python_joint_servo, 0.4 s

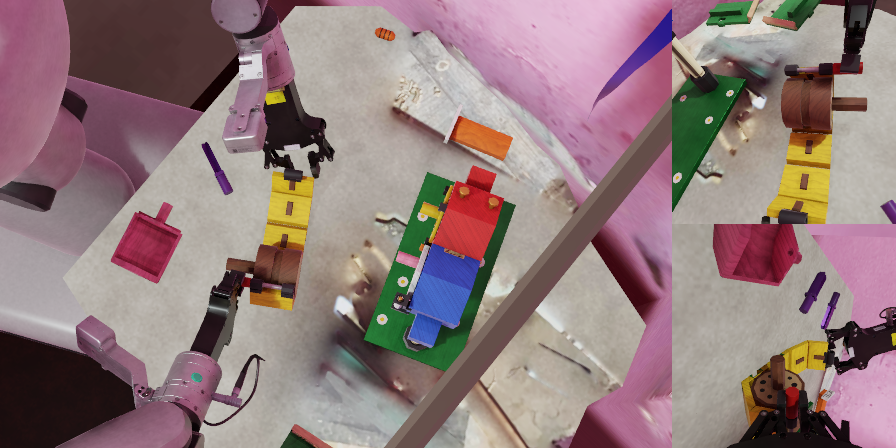R joints 52 69 -84 -108 -53 -40 -1, 296 -94 78, 0 80 -60, -8 59 80, 11. L joints 15 19 13 -122 39 29 -61, 327 80 37, 41 -54 -74, -90 -34 -26, 26. Camera 459 -202 1343, -5 17 -98, 96 29 0
right.servo_j([0.904, 1.209, -1.471, -1.878, -0.932, -0.704, -0.023])
right.gripper.move(0.011)
left.servo_j([0.265, 0.326, 0.223, -2.126, 0.674, 0.509, -1.070])
left.gripper.move(0.026)

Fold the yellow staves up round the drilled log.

right.gripper.move(0.000)
left.servo_j([0.232, 0.365, 0.248, -2.141, 0.620, 0.548, -1.065])
